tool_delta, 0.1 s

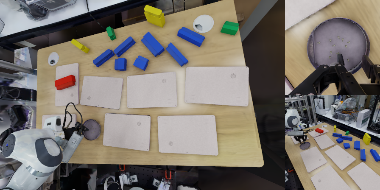R -522 655 -121, 1 100 -4, -55 -3 -84, 37. Camera 700, -28 95 11, 96 28 0

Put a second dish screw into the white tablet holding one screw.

R495499503503499498501
